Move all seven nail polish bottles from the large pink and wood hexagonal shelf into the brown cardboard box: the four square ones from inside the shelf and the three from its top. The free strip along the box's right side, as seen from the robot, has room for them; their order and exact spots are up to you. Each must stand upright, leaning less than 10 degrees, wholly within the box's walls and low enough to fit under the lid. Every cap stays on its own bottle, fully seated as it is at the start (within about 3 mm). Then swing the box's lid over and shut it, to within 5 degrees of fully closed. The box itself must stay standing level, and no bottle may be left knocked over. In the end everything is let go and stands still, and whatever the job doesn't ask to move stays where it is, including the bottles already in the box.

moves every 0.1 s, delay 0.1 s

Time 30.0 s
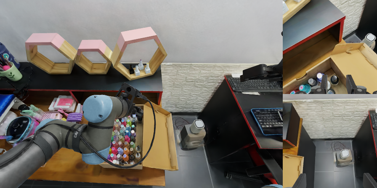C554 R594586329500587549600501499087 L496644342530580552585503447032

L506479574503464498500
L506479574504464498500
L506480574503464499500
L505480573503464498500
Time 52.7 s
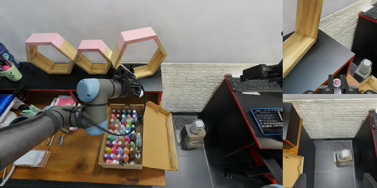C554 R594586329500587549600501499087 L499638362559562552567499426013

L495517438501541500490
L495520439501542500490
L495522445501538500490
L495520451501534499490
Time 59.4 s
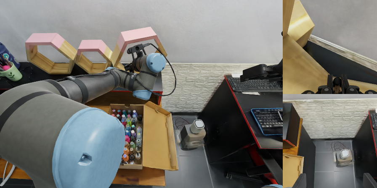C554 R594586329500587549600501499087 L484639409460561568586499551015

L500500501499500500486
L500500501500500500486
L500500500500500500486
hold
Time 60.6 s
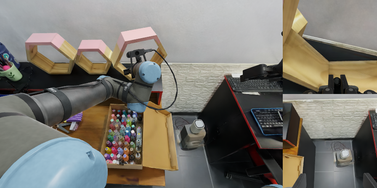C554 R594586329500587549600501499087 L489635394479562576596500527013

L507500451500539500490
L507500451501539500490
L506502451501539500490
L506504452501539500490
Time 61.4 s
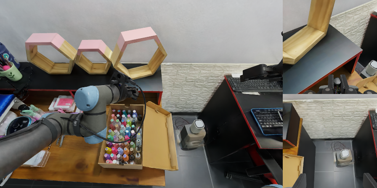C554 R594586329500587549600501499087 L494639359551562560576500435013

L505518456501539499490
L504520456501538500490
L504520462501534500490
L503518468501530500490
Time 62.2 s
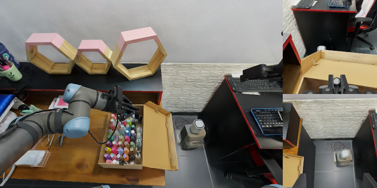C554 R594586329500587549600501499087 L497651335578562509512499401013

hold
hold
hold
L501507500
L502514500
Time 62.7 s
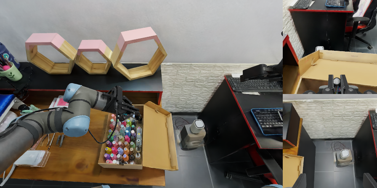C554 R594586329500587549600501499087 L497651335578561508511500401013

L504529499
L505538499
L506544499
L505542499
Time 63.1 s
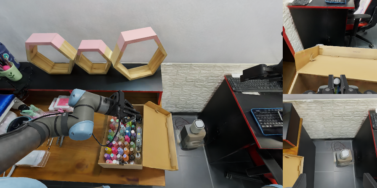C554 R594586329500587549600501499087 L498662335578562508511500401013

L503538499
L502535498
L501529499
L501526499
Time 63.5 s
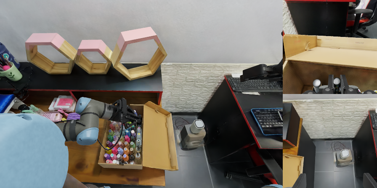C554 R594586329500587549600501499087 L499675335578562508511500401013

L500519499
L501514499
L501506499500500500514
L501503499500500500512
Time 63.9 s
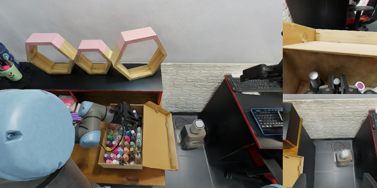C554 R594586329500587549600501499087 L499682335578562508511500401013

L500501499500500500512
hold
hold
hold
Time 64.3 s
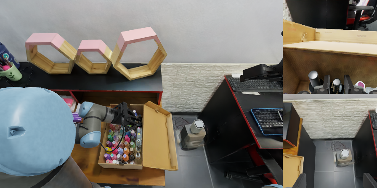C554 R594586329500587549600501499087 L500682335578562508511500401025

hold
R496508499498498503474 L499491500
R493515499497497507474 L498483500
R485532498493493514474 L494467501
R480543497491490519489 L492458501
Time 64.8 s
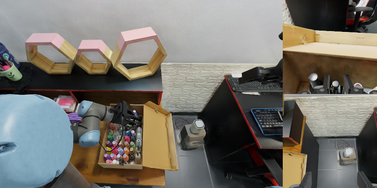C554 R593588329496588547600505501073 L499680335578562508511499401025

R473557495487487525500 L485443503
R471562495486486528500 L481436504501501502500
R469566495485485529500 L470433508501503504540
R469566495486484529500 L463436511502505506540
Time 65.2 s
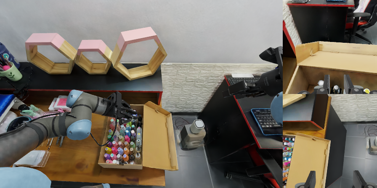C554 R583609327460587528592538514061 L494659335578562507510499400026

R469566494486484529500 L452444516502508509540
R469565494485485530500 L447449518502509511540
R470565494485485530500 L442455520502511512536
R470565494485485530500 L440457521502511512524
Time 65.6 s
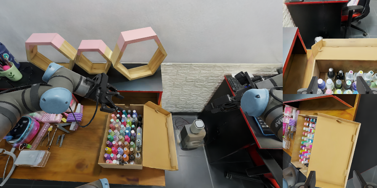C554 R571633325427569502568571519061 L476639341571571501500502400068

R470565494485485530500 L439460522502511512512
R470564494485485529500 L439460522502510512500
R471564496487486526500 L440460521502511512500
R473566497489488523500 L440459521502511513500
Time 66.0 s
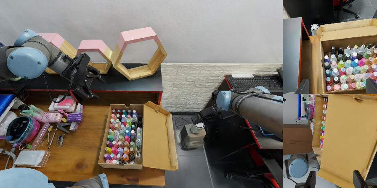C554 R560657322410536476534593513061 L454624348559581494486503401087

R475568498492492517500 L440460521501511513500
R477568499494494512500 L439460522502511513500
R482561499497497506500 L445464520501510511500
R485555500499498503500 L451467517502509510500
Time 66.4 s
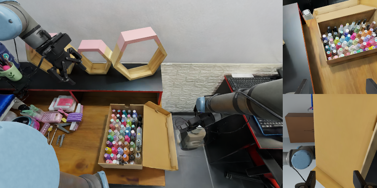C554 R553678321408515464514599506061 L435611355546588489474502404087

R490538500 L466477512501506507500
R492528500 L476484508501504505500
R497512501 L490493504
R499506500 L495497501
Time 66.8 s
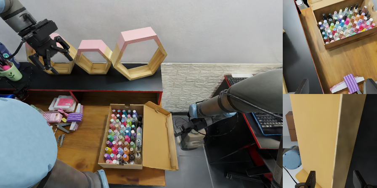C554 R548695321408512462511599505061 L421602360535593487465500406087

hold
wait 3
R492501497
R484503493
R473504489
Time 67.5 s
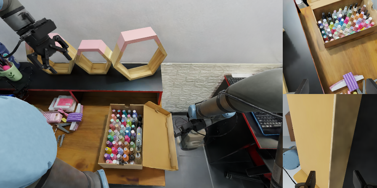C554 R547696321408512462511599505061 L420601360535593487465500406087

R469504488
R473502490
R481500492
R496491497
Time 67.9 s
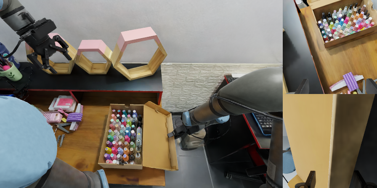C554 R537697317408512462511599505061 L420601360535593487465500406087

R506483499
R517472501
R521466501
R520455500502500495508
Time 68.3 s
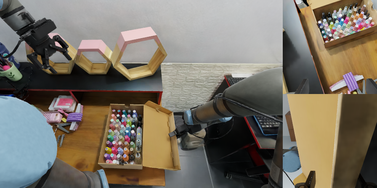C554 R540690316408512462511599504062 L420601360535593487465500406087

R517449499504500491508
R509437496506500485516
R504432496507500483509
R492426495508500481518
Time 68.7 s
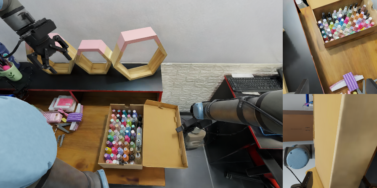C554 R545675316410522463520598508070 L420601360535593487465500406087

R484427496508500481511
R471430496508501481510
R465434498507501480500
R454441502507502481500
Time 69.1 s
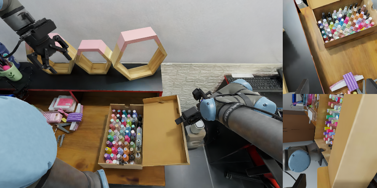C554 R539645314419550468546587519088 L420601360535593487465500406087

R449446506507503482500
R440456506506504485500
R435461504505504486500
R428473503504504487500
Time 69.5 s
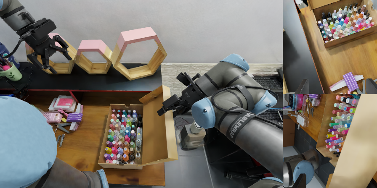C554 R520627315431568475564573523088 L420601360535593487465500406087

R425480503504504488500
R424495503504504488500
R424503502504504488500
R425517502503504489500
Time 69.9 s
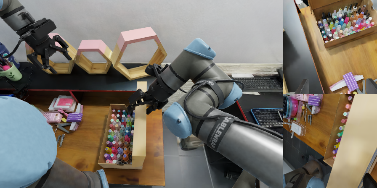C554 R493621316442580482576560523088 L420601360535593487465500406087

R427524503503504490500
R432537503502504492500
R436543503502504494500
R446554502501504495500
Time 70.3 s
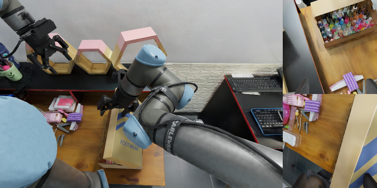C554 R467631317451587488584550521088 L420601360535593487465500406087

R453558502501504495500
R467557502501504495500
R475553502501503496500
R486543501500502497500
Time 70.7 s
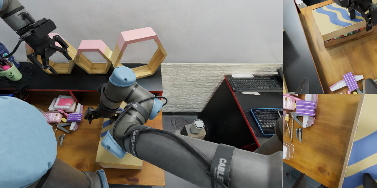C554 R452651318456590492588544517088 L420601360535593487465500406087

R491538500500502497500
R496527500
R497523500501501498500
R498512499
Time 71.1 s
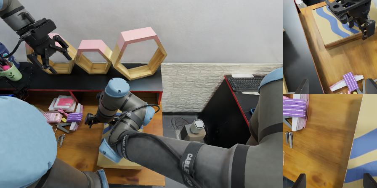C554 R448664318459591493590542515088 L420601360535593487465500406087

R499506499
hold
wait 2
R503492499
R505482499
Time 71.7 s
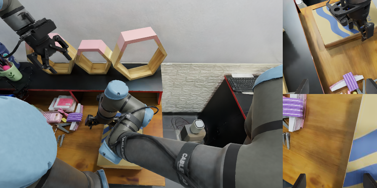C554 R448666318460591494590541515088 L420601360535593487465500406087

R517464499
R525452500
R545448500
R558453498
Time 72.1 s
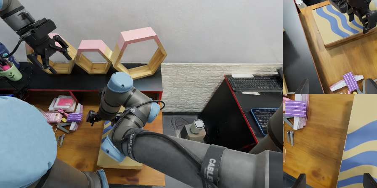C554 R455653318460591494590541515088 L420601360535593487465500406087

R562460498
R556464498
R540475499
R529482499
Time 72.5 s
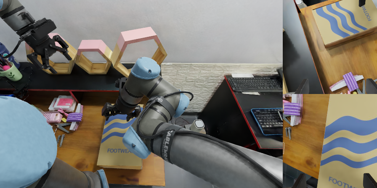C554 R475639317460591494590541515088 L420601360535593487465500406087

R512492500
R506496500
hold
hold
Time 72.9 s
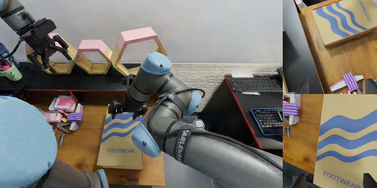C554 R481636317460591494590541515088 L420601360535593487465500406087

hold
hold
hold
hold
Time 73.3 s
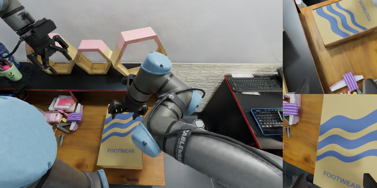C554 R481636317460591494590541515088 L420601360535593487465500406087

hold
hold
hold
hold
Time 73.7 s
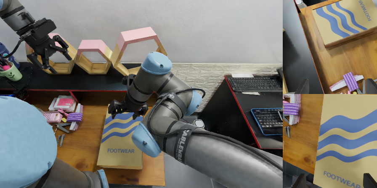C554 R481636317460591494590541515088 L420601360535593487465500406087

hold
hold
hold
